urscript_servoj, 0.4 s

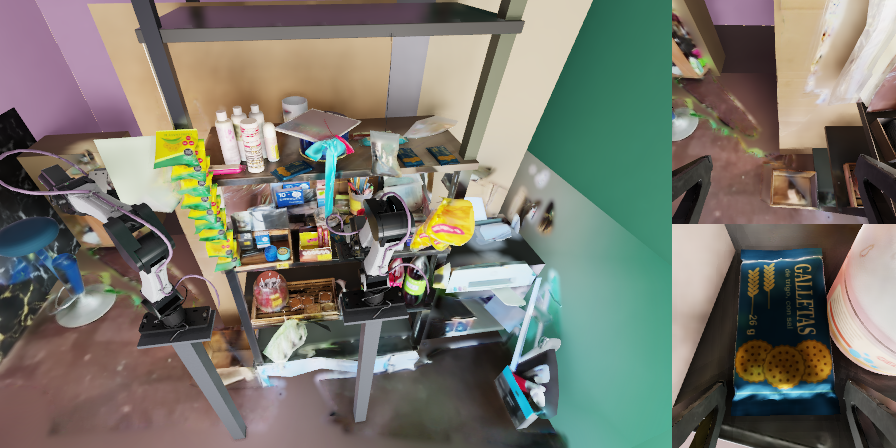R joints 6 73 6 19 -5 -5, 252 -270 402, 65 15 -75, 23 -97 0, 74. L joints 50 67 68 -49 41 34, 273 470 692, 83 -2 -56, -1 -100 3, 90. Camera -606 -110 1281, 75 -10 -65, -13 -99 0
servoj([0.1009, 1.2789, 0.1090, 0.3255, -0.0842, -0.0915]) # right
rq_move(44) # right
servoj([0.8792, 1.1728, 1.1955, -0.8583, 0.7103, 0.5883]) # left
rq_move(0) # left

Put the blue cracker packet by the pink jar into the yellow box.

servoj([0.1213, 1.3579, 0.1354, 0.3982, -0.0743, -0.0786]) # right
